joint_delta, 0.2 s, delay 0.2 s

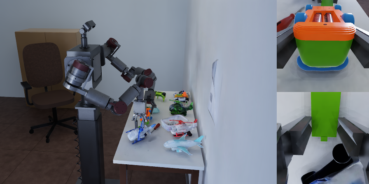R joints 152 -86 -113 -70 31 125 -38, 356 -186 34, -1 -1 -100, 99 -16 0, 35. L joints 41 79 -42 -63 -94 52 64, 389 -3 67, -9 -87 -49, -99 10 0, 60. Camera 515 -1774 879, -10 93 -34, 99 11 0

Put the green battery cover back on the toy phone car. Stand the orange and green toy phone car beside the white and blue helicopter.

R570469526517507545514489 L500500500500500500500491
